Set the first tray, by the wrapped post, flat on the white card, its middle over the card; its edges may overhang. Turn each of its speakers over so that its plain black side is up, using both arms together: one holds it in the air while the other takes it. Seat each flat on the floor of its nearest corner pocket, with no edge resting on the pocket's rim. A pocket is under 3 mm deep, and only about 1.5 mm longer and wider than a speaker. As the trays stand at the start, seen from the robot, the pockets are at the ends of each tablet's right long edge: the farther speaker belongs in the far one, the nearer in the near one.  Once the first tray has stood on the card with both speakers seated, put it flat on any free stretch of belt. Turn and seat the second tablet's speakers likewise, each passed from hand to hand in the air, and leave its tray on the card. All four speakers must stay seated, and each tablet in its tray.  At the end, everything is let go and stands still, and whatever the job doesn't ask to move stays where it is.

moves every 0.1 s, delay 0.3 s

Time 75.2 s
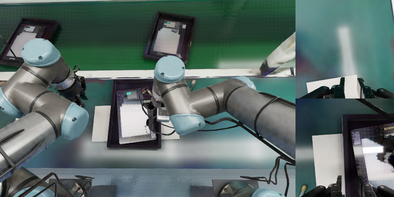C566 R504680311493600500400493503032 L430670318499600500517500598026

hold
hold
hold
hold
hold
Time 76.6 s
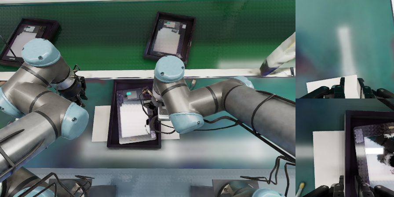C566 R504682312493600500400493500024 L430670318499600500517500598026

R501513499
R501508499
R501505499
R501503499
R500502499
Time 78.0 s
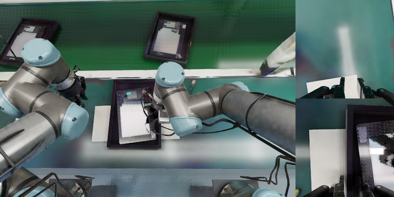C566 R505688312493600500400493500023 L430670318499600500517500598026

hold
R500500500500500500488
R500499500500500500488
R500497500500500500488
R500494500
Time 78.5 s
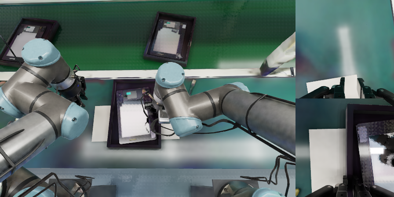C566 R505688312493600500400493500012 L430670318499600500517500598026

R500487500
R500481500
R498473504
R497468507
R488470530
R480474551
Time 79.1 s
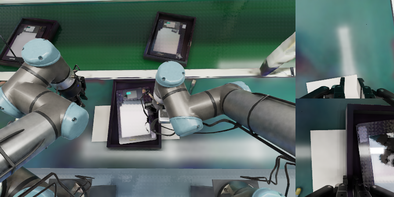C566 R505686312493600500400493500012 L430670318499600500517500598026

R471482575
R464489591
R459494602
R457497608
R456499611
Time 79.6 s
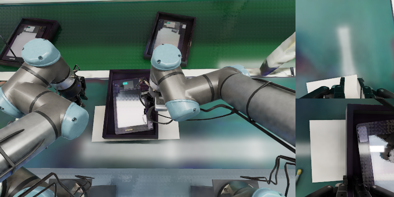C566 R501678322493600501400493500012 L430670318499600500517500598026

R455500612
R455501613
R455501613
R455501613
R455501612
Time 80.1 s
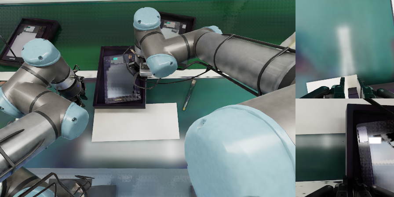C566 R488677354493600501400493500012 L430670318499600500517500598026

R458500606
R460500600
R465504588
R469508577
R476518560
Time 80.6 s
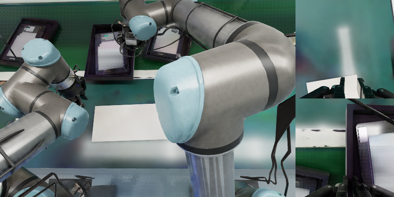C566 R475677384493600501400493500012 L430670318499600500517500598026

R482526545
R488529529
R493530518
R496526509
R498522505
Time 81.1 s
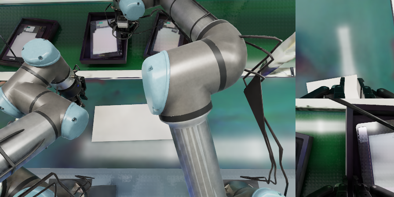C566 R465681409493600501400493500012 L430670318499600500517500598026

R498516503
R499511502
R499507501
R499504500
R499503500
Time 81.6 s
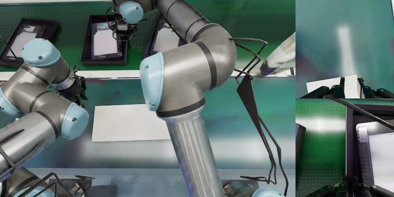C566 R463688412493600501400493500012 L430670318499600500517500598026

hold
hold
hold
hold
hold
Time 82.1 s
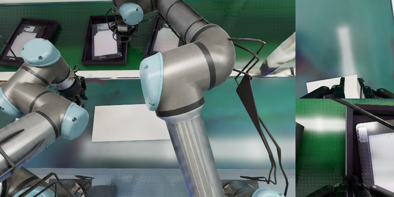C566 R463689413493600501400493500012 L430670318499600500517500598026

hold
R500499500500499500514
R500499500500499500512
R500499500500499500512
R500499500500500500512
R501494500
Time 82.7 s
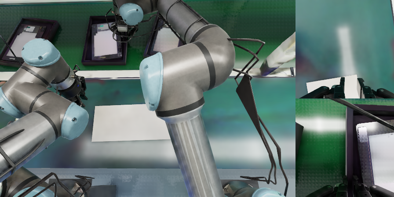C566 R463690412493600500400493500012 L430670318499600500517500598026

R501489500
R503477500
R504465500
R523461500500502500500
R541462499500503500500
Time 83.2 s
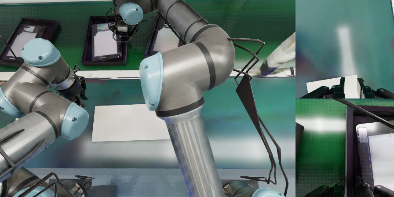C566 R463689412493600500400493500024 L430670318499600500517500598026

R563471498500505500500
R580482497500507500500
R591489496500508500500
R598494496500508500500
R601497495500508500500
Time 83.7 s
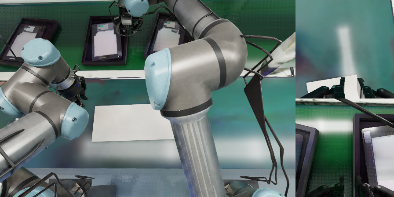C566 R471679412493600500400493502024 L430670318499600500517500598026

R603498495500508499500
R603498495500508499500
R604498495500508500500
R604498494500508500500
R604499494500509500500
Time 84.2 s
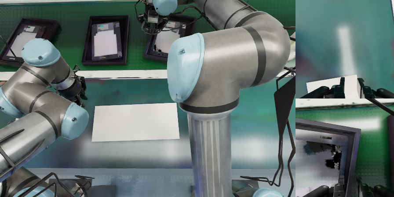C566 R500678412493600500401493510024 L430670318499600500517500598026

R594500495500508500500
R584501495500507500500
R565504496500506500500
R550508497500504500500
R533509498
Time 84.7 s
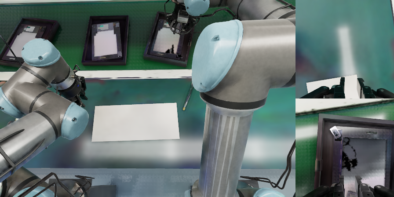C566 R530678411493600501402493518024 L430670318499600500517500598026

R520510499
R511507499
R506505499
R503504499
R502503499
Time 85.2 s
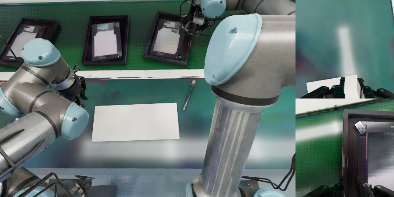C566 R544680411493600501403493522024 L430670318499600500517500598026

R502502499
R501502499
hold
hold
hold
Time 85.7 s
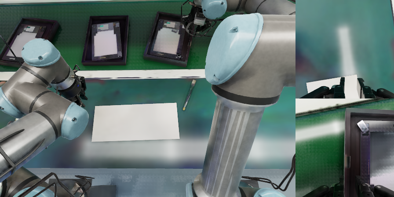C566 R545681410493600501403493522024 L430670318499600500517500598026

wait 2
R499503497
R498508494
R498515492
R498520491501501500500
R498521493
R498520495
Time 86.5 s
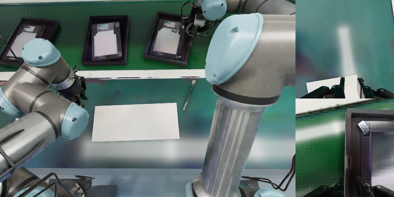C566 R545682410493600501403493522024 L430670318499600500517500598026

R498516497
R499512498
R499508499
R499505500
R499502500
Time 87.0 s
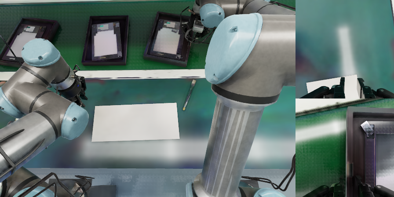C566 R545688408493600502403493523024 L430670318499600500517500598026

hold
hold
hold
R499500500500500500476
R499500500500500500476
R500500500500500500476
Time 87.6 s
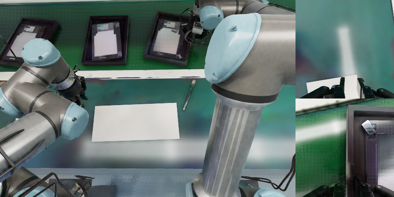C566 R545689408493600502403493523024 L430670318499600500517500598026

hold
R500500500500500500488
R500500500500500500488
R500498501500500500488
R500495502
